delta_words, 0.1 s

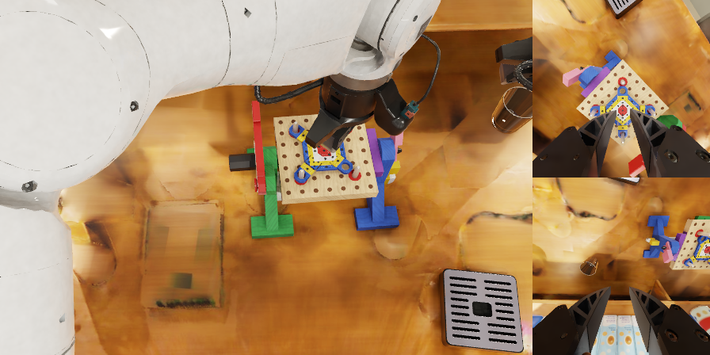R 326 507 382, -4 96 29, -100 -2 -8, 30. L 98 589 329, 0 100 -2, -64 -2 -77, 31. Camera 784, 0 91 42, 100 0 0

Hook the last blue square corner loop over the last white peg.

R right 0 tipaway 0 open 1 L right 8 near 7 tipaway 0 open 1
